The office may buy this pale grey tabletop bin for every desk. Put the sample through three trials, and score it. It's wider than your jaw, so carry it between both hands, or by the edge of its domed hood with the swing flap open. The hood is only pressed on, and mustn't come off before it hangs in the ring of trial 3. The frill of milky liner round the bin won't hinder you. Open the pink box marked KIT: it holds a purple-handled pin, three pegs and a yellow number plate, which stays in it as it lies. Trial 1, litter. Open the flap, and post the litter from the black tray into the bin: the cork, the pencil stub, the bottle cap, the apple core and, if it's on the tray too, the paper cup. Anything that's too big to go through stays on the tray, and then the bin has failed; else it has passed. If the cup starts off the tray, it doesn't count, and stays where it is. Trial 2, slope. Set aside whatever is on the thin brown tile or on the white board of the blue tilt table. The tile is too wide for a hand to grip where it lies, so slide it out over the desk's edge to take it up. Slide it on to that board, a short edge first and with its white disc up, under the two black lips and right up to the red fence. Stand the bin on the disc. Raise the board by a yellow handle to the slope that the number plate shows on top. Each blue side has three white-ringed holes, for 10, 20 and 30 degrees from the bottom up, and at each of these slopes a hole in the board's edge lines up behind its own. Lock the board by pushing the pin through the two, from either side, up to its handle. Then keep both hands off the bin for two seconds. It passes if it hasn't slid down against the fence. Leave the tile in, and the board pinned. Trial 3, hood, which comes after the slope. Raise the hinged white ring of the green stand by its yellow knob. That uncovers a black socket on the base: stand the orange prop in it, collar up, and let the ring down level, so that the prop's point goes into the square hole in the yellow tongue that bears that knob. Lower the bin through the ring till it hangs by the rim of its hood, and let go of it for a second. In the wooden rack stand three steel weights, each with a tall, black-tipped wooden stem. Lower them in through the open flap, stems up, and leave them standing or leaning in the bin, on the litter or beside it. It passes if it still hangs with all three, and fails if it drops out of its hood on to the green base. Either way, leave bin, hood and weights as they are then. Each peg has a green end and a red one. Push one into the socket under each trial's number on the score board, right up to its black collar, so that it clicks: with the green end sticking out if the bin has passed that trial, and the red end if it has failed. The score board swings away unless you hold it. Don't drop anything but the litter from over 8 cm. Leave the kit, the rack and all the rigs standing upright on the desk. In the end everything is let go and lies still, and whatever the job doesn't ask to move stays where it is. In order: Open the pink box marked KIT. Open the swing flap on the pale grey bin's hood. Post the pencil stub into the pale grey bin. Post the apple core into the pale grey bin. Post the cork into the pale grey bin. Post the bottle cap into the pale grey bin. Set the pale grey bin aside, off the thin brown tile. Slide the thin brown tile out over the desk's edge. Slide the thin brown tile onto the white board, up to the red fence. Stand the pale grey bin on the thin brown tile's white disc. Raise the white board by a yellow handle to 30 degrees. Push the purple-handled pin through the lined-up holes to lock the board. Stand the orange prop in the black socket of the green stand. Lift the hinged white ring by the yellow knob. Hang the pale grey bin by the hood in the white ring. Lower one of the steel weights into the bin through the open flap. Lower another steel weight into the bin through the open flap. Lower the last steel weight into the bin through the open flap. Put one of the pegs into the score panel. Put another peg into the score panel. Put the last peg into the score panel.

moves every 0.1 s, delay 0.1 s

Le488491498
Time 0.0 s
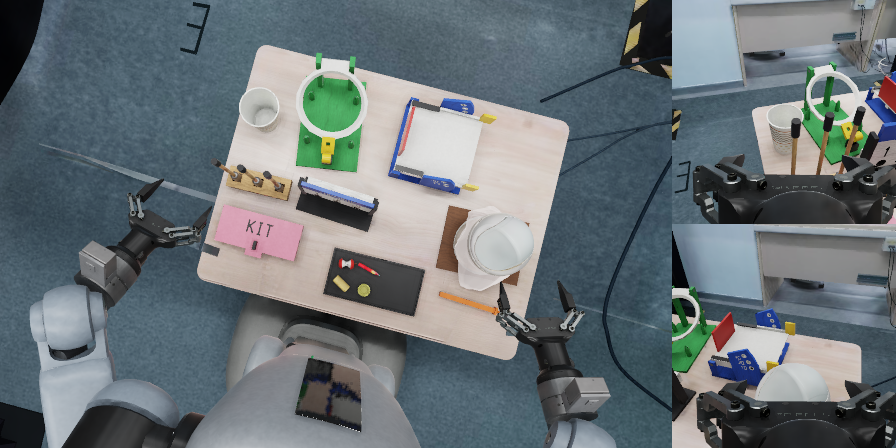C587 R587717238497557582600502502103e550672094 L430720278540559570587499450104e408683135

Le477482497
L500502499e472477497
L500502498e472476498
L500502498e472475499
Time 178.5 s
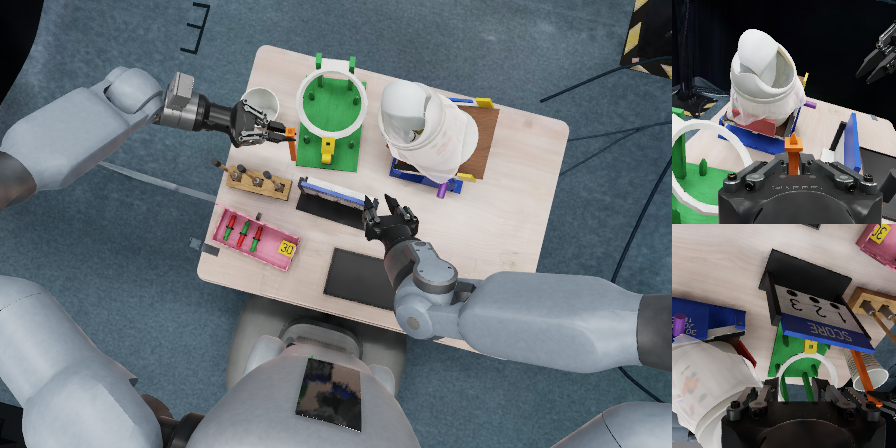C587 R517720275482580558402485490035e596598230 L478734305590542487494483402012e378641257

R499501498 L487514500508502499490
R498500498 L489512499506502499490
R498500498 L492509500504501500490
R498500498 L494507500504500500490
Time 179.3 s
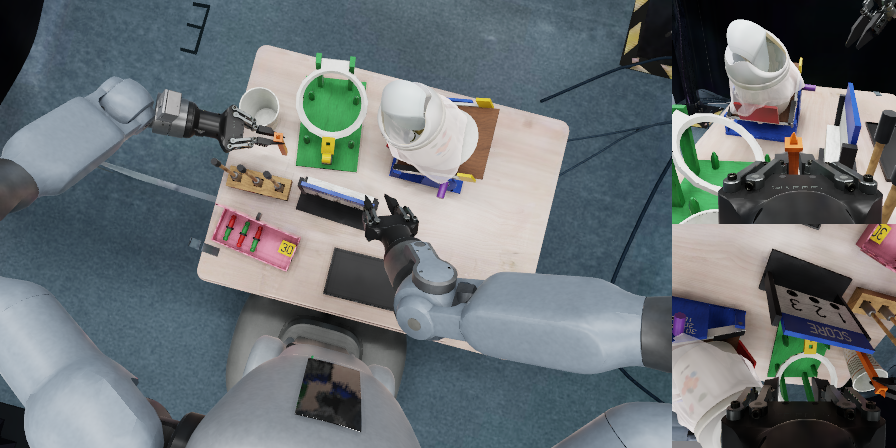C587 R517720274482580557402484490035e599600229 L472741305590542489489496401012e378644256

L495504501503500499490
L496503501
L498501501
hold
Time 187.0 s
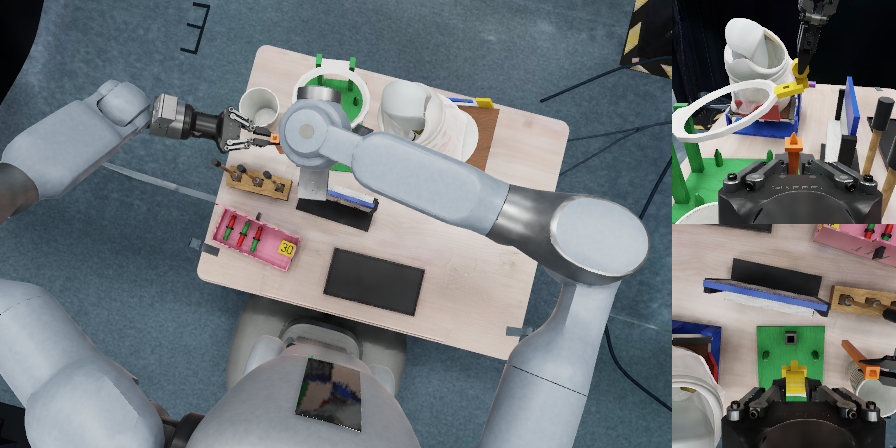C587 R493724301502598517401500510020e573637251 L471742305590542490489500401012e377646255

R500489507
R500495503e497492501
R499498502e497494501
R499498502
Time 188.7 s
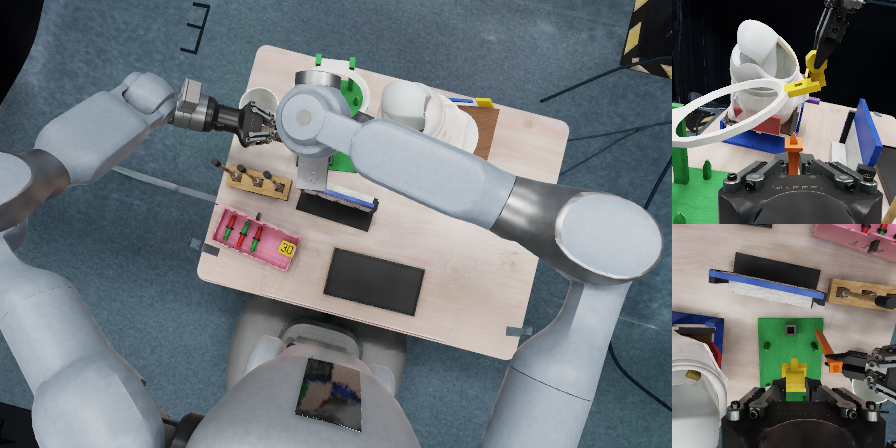C587 R493719303502598518400500510020e572630251 L482742308593534485490484402012e386653261

L515505502495499493490
L510505502496500495490
L506502503498500497490
L506502502498500497490
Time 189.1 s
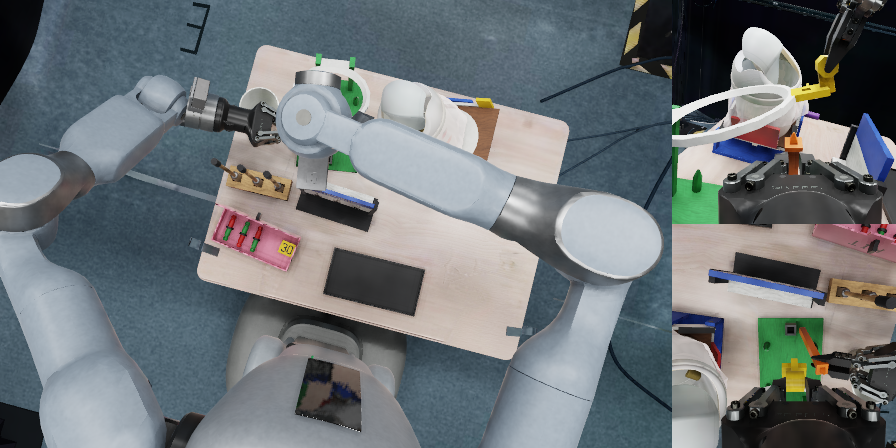C587 R493719303502598518400500510020e572630251 L488744308595526483489479403012e391660262

L505501501498500496490
L506503500498500496490
L505503501498500497490
L505503501498500497490
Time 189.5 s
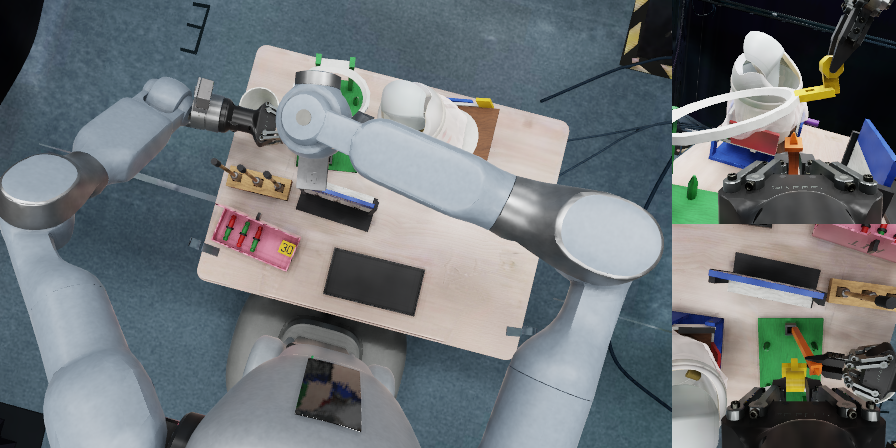C587 R493719303502598518400500510020e572630251 L490744308596521482487477404012e394665262

L505502501499500497490e507514496
L503502501e503510496
hold
hold
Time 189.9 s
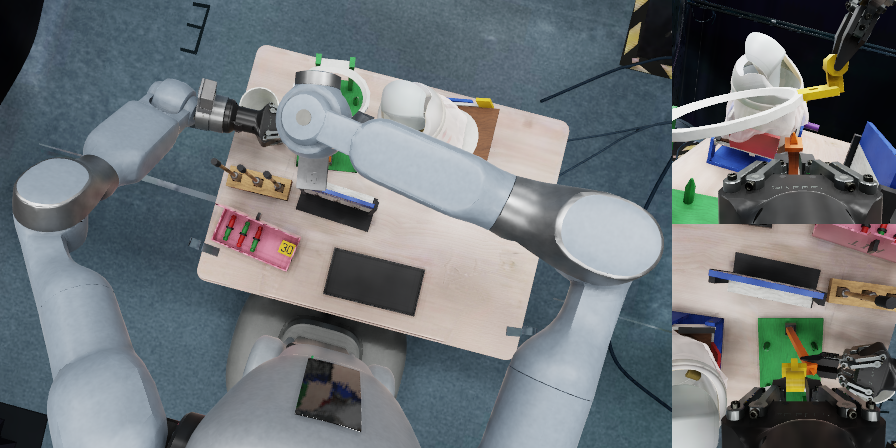C587 R493719303502598518400500510020e572630251 L491745309597517483487476404012e396669261

hold
hold
L500504500499500500490
L499508500
L499509500
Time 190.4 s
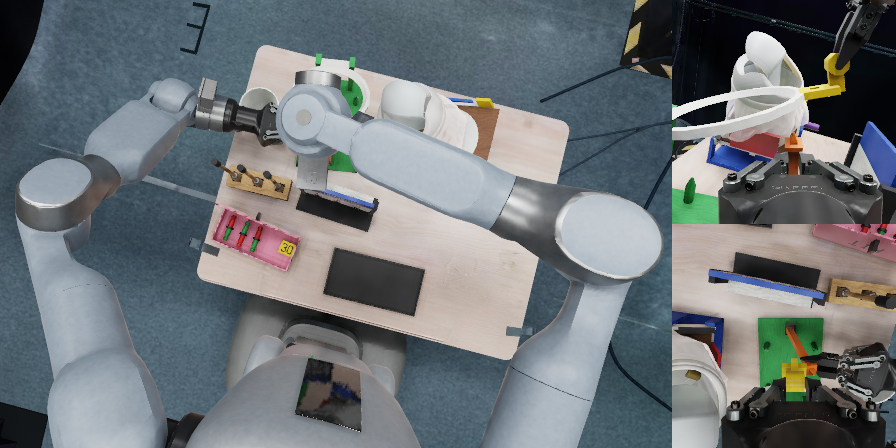C587 R493719303502598518400500510020e572630251 L492746308597517482486476404012e397669261

L499508501
L499505503
L497503504
L495502505
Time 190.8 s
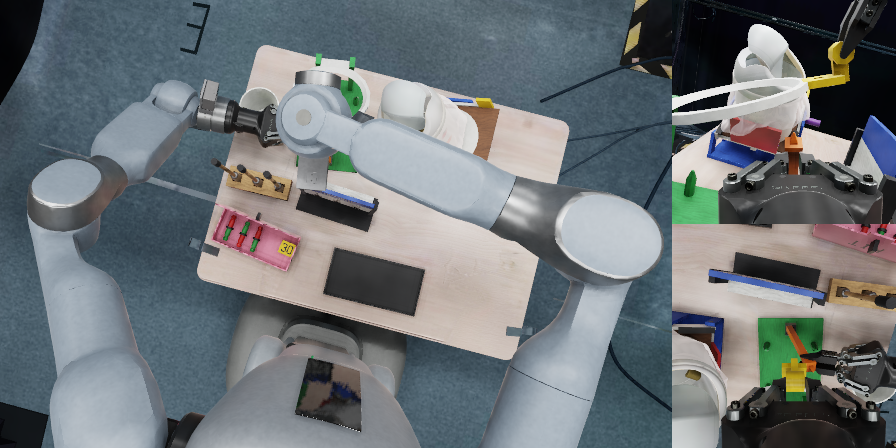C587 R493719303502598518400500510020e572630251 L491748309597517482486475404012e399671262

L495502506
L499501501503499502490
L503501497506499504490e482490495
L506499492508500506490e477484494
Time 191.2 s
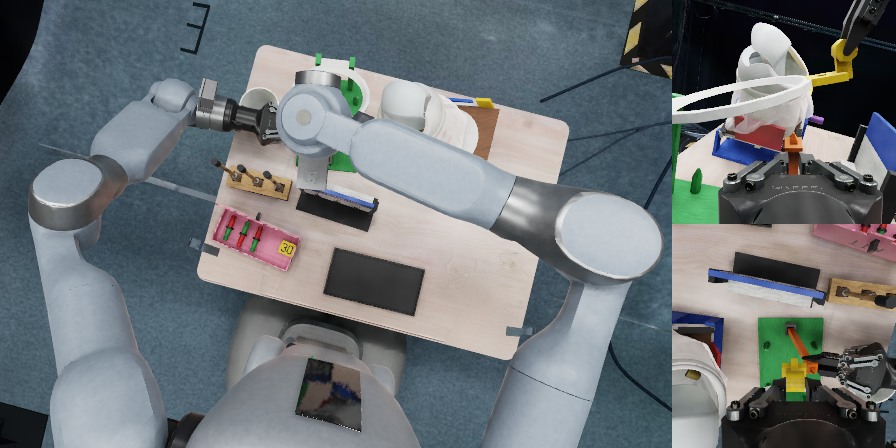C587 R493719303502598518400500510020e572630251 L491749309596521483487479403012e397670261

L508497491508500506490
L508496490508500506490
L508496490509500507490
L509497489509500506490
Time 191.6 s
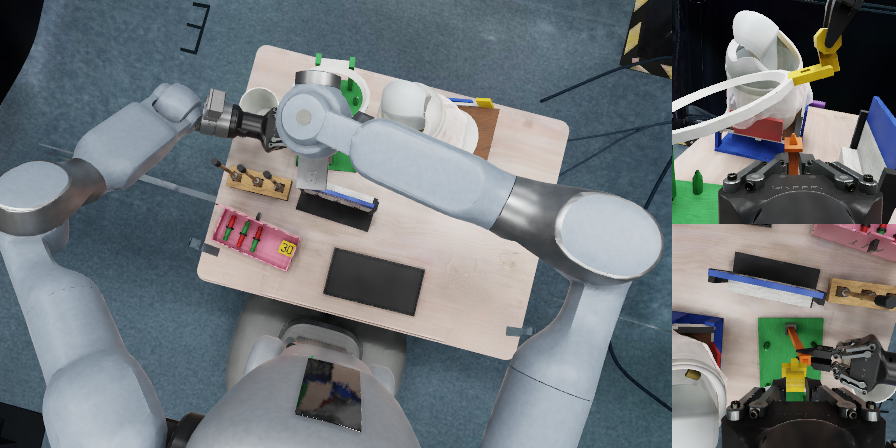C587 R493719303502598518400500510020e572630251 L493749306593533487489490401012e390663260

L508497490507500505490
L506497493505500504490
L505498494504501502490e493498495
L504501494503501502490e495502495
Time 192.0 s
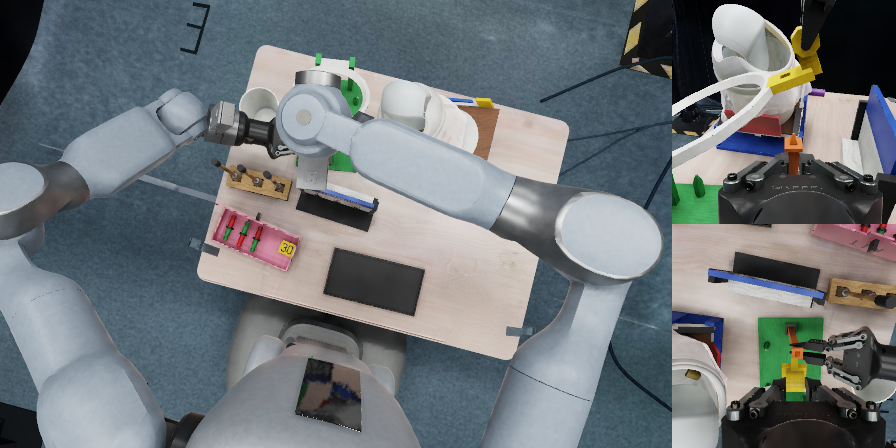C587 R493719303502598518400500510020e572630251 L495749304591540490490497401011e386658259

L504502496
L504501496
L503503496
L503503496
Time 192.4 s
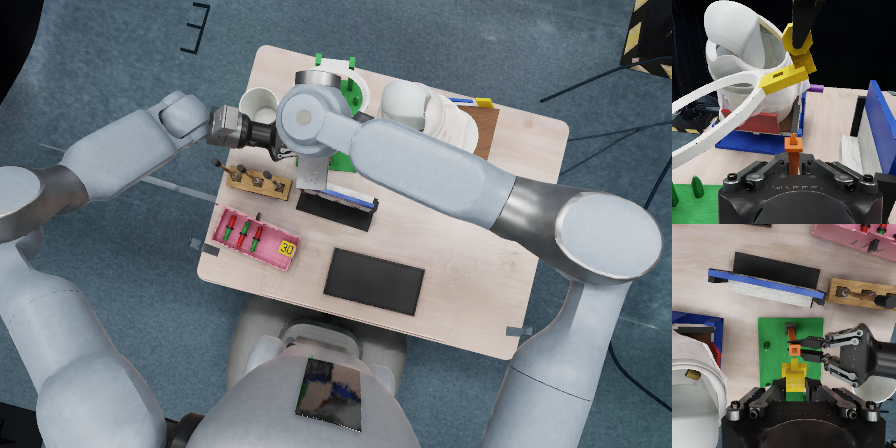C587 R493719303502598518400500510020e572630251 L496750303590541490490499401011e385659257

L503502497
L502501497
L502500497
L502500497
L502500498
L502500498
L502500498
L502500498
L502500498
L502500498
L502500498
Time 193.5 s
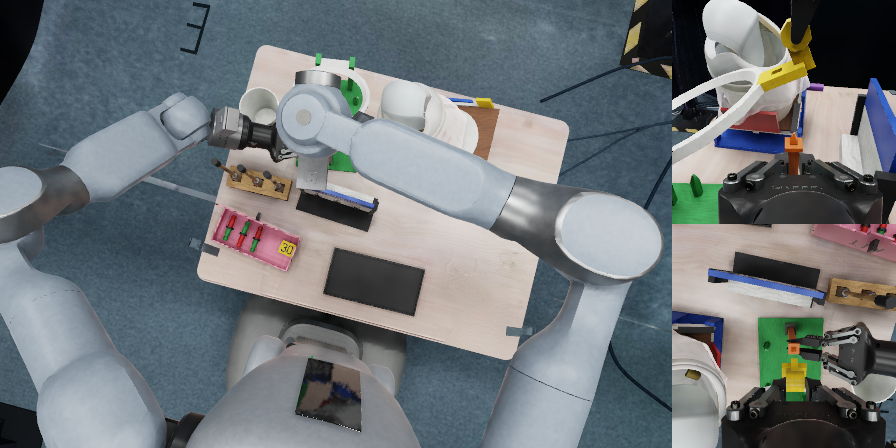C587 R493719303502598518400500510020e572630251 L496751302591541490490499401012e385659257

L501500498
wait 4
L500504499
L500507499
L500507500
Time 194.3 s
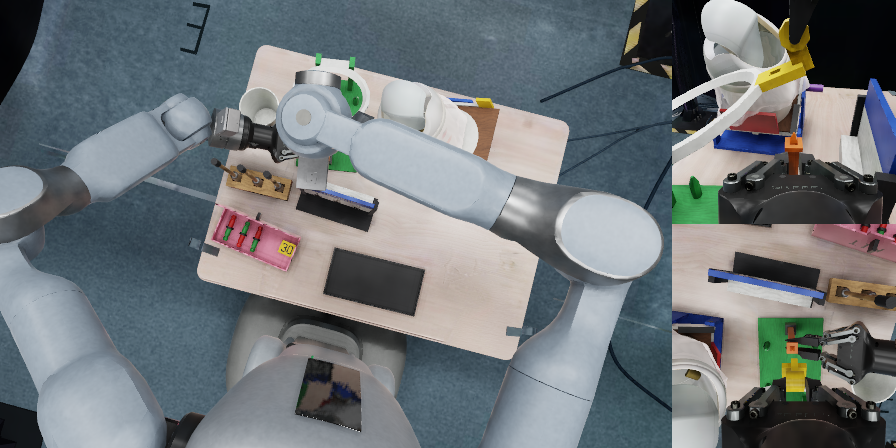C587 R493719303502598518400500510020e572630251 L497751302591541490490500401012e385660258

L499504500
L498503500500499501517
L498502500500499501518
L498502501500500500515
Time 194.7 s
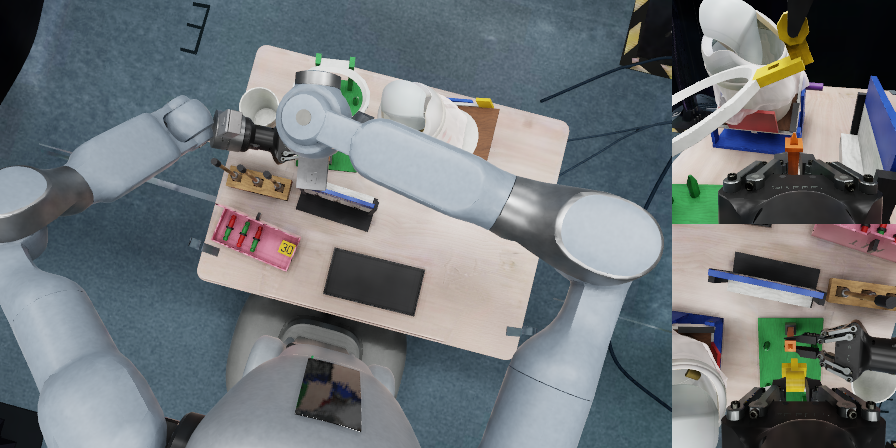C587 R493719303502598518400500510020e572630251 L498752301591541490489499401023e386660258

L497501505501500500505
L497501505
L497500505
L497501505
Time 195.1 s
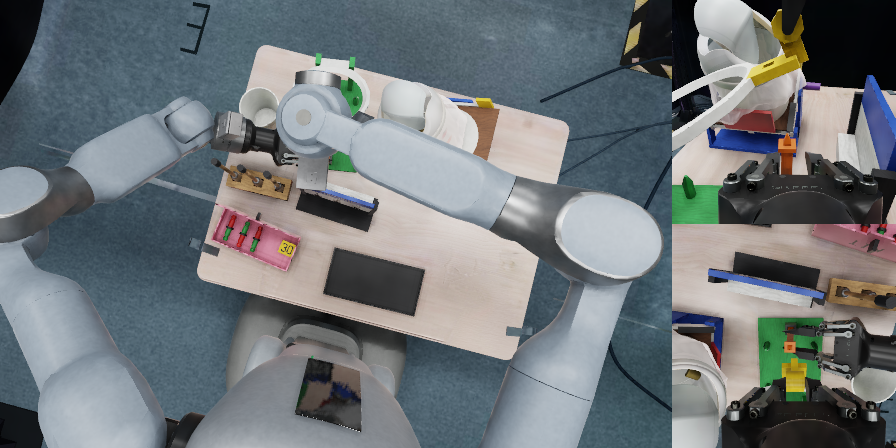C587 R493719303502598518400500510020e572630251 L497752301591540490489499401028e386660257

L491497505
L485493506
L478488508
L476484508
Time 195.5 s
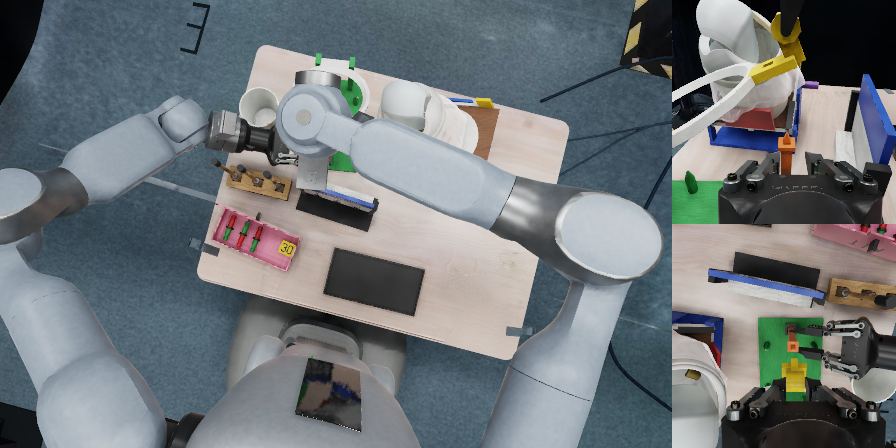C587 R493719303502598518400500510020e572630251 L494751301591541489489499401028e384659256

L475483508
L475484508e484493487
L479486507e487496488
L482489506
